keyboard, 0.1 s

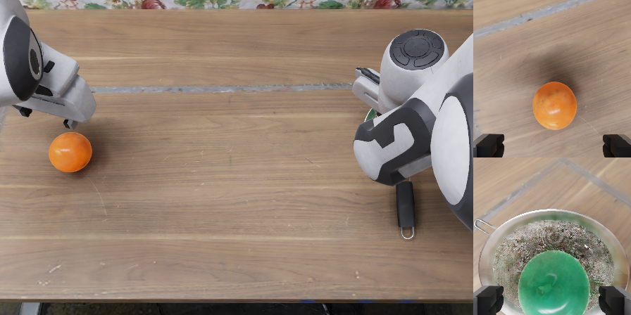R 311 709 520, 25 94 24, 70 0 -71, 76. L -329 638 486, 0 100 0, 95 0 -30, 76. Camera 796, 0 85 53, 100 0 0

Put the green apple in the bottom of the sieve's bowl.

R> a5 r16 s5 z2 L> z2
